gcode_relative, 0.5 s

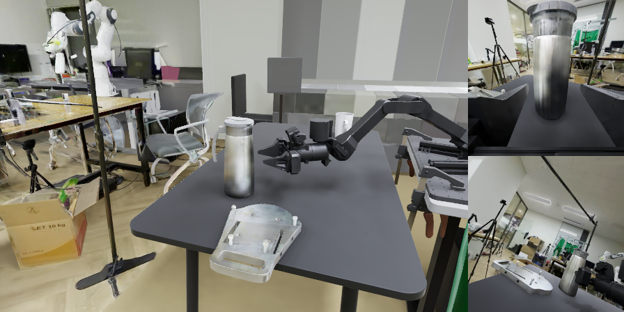R 597 379 118, 84 54 -5, 54 -84 0, 86. Camera 281 1198 426, 43 -84 -33, -89 -45 -1

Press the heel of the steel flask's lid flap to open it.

G91 G1 X13.5 Y8.3 Z-1.6 A0.0 B0.0 C0.0 S86.0
